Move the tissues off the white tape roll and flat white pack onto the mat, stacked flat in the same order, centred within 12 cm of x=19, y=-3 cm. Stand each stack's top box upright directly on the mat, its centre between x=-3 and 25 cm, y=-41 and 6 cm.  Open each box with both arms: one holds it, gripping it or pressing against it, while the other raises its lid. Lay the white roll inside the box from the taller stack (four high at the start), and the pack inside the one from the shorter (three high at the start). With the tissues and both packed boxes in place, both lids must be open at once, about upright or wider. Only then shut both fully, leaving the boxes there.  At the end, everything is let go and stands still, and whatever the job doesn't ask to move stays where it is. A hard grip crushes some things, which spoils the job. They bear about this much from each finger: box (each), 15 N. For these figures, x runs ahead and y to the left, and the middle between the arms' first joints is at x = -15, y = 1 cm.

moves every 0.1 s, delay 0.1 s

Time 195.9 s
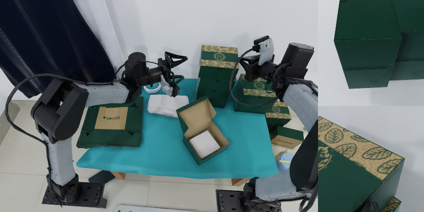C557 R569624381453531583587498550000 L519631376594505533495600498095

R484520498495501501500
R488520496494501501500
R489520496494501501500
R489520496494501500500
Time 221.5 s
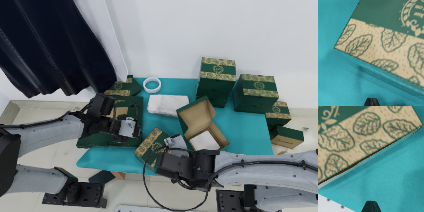C557 R508669299482588545592500538000 L475669328574566508484529406000

R497505503 L499506490495501499500
R498507503 L499506490495501499500
R500508503 L499506491496501499500
R503507502 L500503494497500499500
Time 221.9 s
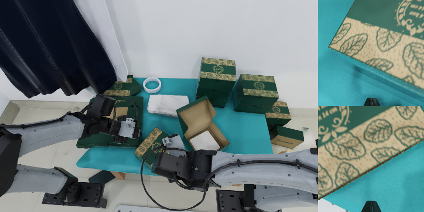C557 R506670300480587545593502538000 L475670327574566506484527405000

R505505502 L501501497
R505505502
R505505502
R505505502
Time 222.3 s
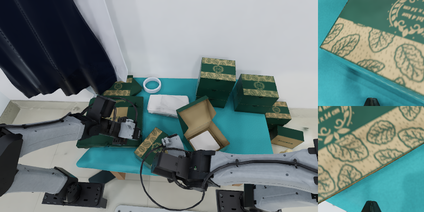C557 R505670300480587545593502538000 L475671325575566505484525404000

R506505502
R506504501
R504503501
R502501501
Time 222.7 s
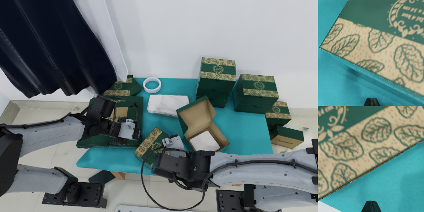C557 R506671300481587546593500537000 L475671325575566505484525404000

hold
hold
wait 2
R497501501 L501501499
R495503502 L503501498500501500500
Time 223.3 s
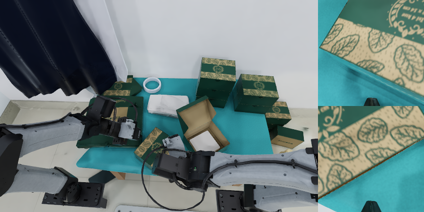C557 R507671300482587547593499537000 L475671325575566505484525404000

R494504503499500500500 L505502498
R495502503 L504501499
R493499504 L503502498
R491497505 L503502498
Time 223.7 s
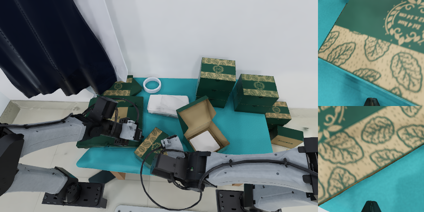C557 R506673301483587547593499537000 L477671324576565504483525405000

R491496504 L502502499
R491494503
R490492503500500503500 L499501502
R490492503500500503500 L498501502
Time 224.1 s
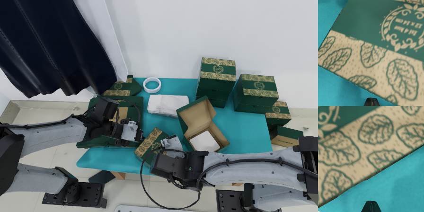C557 R506675301484587546593497537000 L478671323576565503483525405000

R490492503500500503500 L498501502
R490491503500500503500 L499501502
R491492503500499503500
R494495501
